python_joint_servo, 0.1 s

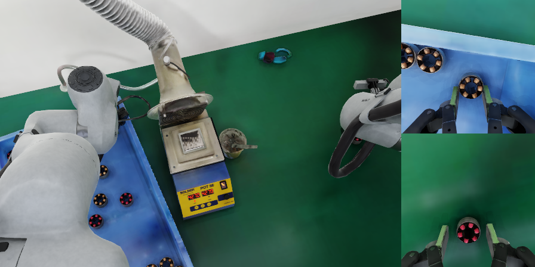R joints -16 29 -5 -126 16 164 -23, 544 -535 21, 17 -3 -99, -20 -98 0, 60. L joints -22 53 11 -83 -4 147 -30, 755 154 18, 22 6 -97, 34 -94 2, 39. Camera 184 39 893, 49 -14 -86, -28 -96 0
right.servo_j([-0.286, 0.503, -0.093, -2.201, 0.284, 2.859, -0.399])
right.gripper.move(0.060)
left.servo_j([-0.380, 0.919, 0.197, -1.454, -0.074, 2.563, -0.532])
left.gripper.move(0.039)

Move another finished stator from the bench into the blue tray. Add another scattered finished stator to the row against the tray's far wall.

left.servo_j([-0.339, 0.840, 0.145, -1.592, -0.092, 2.689, -0.460])
left.gripper.move(0.040)
